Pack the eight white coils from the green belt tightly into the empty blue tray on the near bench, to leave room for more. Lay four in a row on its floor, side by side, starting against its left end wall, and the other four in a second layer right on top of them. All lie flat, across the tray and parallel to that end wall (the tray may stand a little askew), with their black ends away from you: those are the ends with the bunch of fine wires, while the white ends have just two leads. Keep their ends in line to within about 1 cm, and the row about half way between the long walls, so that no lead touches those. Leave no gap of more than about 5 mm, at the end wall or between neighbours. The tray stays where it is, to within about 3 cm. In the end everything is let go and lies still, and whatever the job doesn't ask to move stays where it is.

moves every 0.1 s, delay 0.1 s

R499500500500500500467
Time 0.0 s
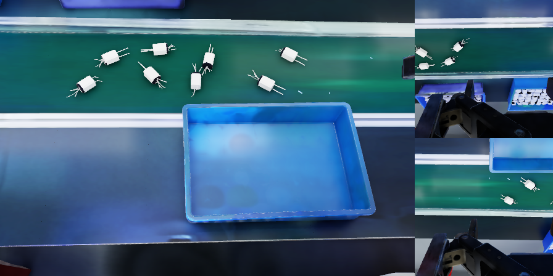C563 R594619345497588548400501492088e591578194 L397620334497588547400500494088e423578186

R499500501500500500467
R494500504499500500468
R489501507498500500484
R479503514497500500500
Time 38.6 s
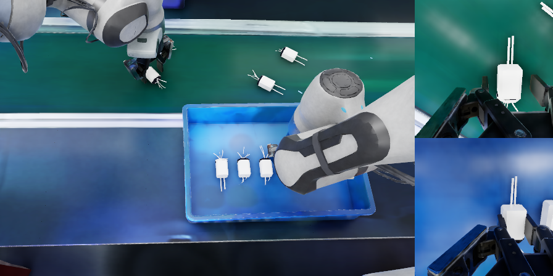C563 R559711340500600500400500493030e581554277 L471714405500600500572500569048e414591317

R501499498500500500510 L499499500500499500461
R501491498 L500491499500499500474
R501483498 L500483499500499500474
R501463498 L500463498500499500474
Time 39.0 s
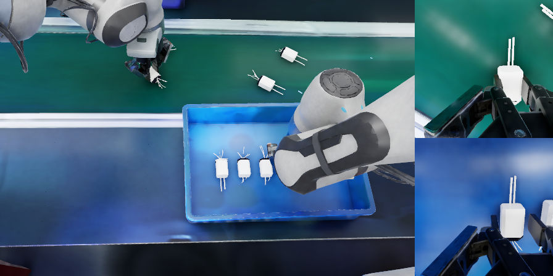C563 R559711340500600500400500494043e581553276 L471714405500600500572500569027e413591317

R500445497 L499445496
R500429503501496499500 L501430490499496501490
R499421507502494499500 L502422484498492500490
R502432525502488500513 L512429469498479500490
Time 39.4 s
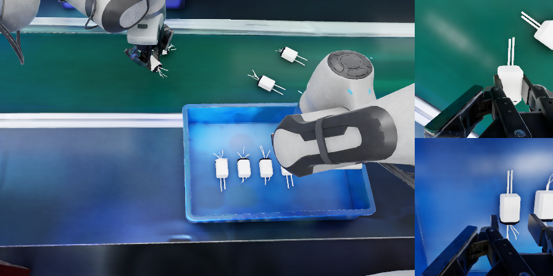C563 R560700342500600498400500494043e580551266 L472702407500600502571499570027e414587314

R504447541501484501513 L521441456498468500490
R506470562500478502512 L533464438497454499490
R509489578498474502500 L541482424497444500490
R511502590496471501500 L546494417497437500490e531461455
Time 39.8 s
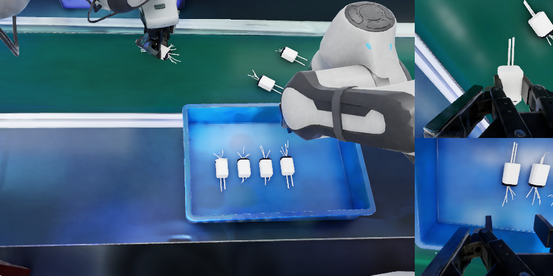C563 R561682354501600504402502478056e581551257 L481685400500600502544498590027e417577306

R511512597495470500500 L547498418498435500490e533465454
R506516573495478500500 L529498439499452501490
R505515574495478501500 L525495443500452501490
R502511549496484500500 L511494462500466500490
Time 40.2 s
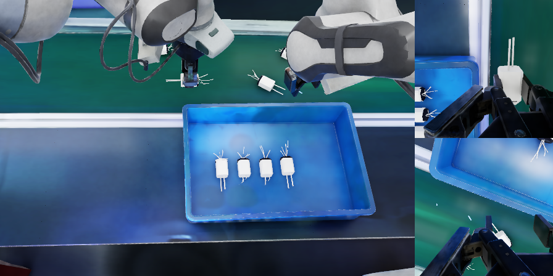C563 R564682378500600503411502455055e583554277 L498685380499600500487500599027e427570298

R504504559497480500500 L517495456500458499490
R503501543497485500500 L511496464500468499490
R506501558497480500500 L520497454500459499490
R505503543497485500500 L514496461500468499490
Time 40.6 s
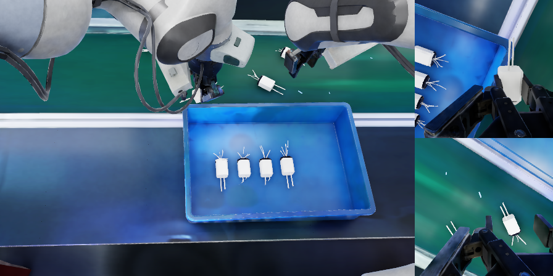C563 R565683393500600502419501441055e584559291 L506685370499600500452500588027e431567293

R506505559498480500500 L522495453500460499490
R504506544498485500500 L514495462499469500490
R505507557498481500500 L521495454499460500490
R503507542497486500500 L514495463499468499490
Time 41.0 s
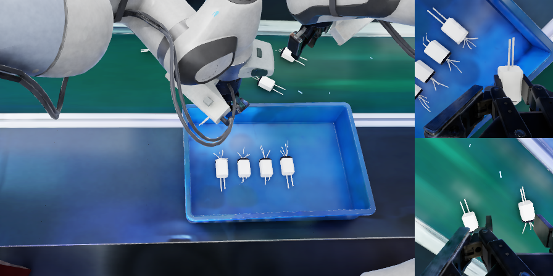C563 R566682407500600502429501430055e585564300 L515685360499600500425499566027e435565290

R504507555497482500500 L520496455500459499490
R503507541498486500500 L513496464500468499490
R502518541498487500500 L518496458500462499490
R502530538498487500500 L522495453499457499490
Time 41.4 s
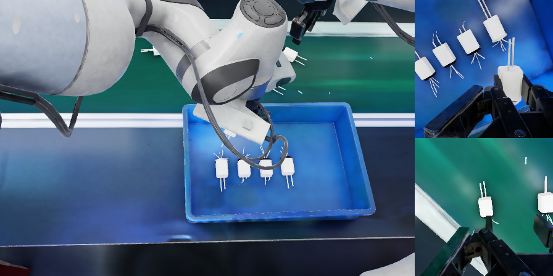C563 R568683420500600502439501421055e586571310 L524685350499600501407499536027e439564286

R501542529498489500500 L519503457499461499490
R499550521498492501500 L514510463499468499490
R498553513498495501500 L504523477499480499490
R497553510499496501500 L496534488499488499490
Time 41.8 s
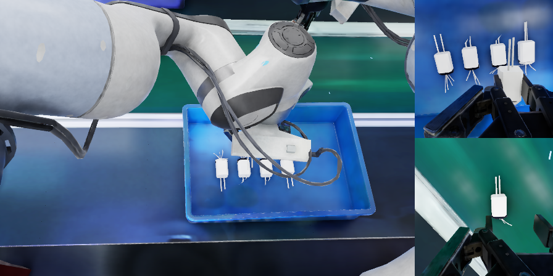C563 R568693426500600500445500417055e586580318 L533686339500600501400500501027e443564284

R497540508500496500500 L493542496499494500490
R497529507501496500500 L492547499499496500490
R496515507501497500500 L494538499
R496506506501497500500 L496527498
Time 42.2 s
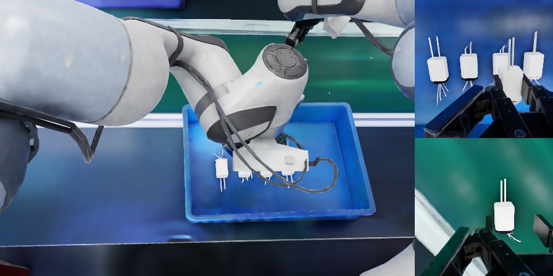C563 R569706427500600499445499416055e587586323 L532697337500600500400500494027e446567286

R496502506501497500500 L496513498
R496502505501497500500 L497503499
R496503504500497500500 L497498500
R496503504500497500500 L496498500
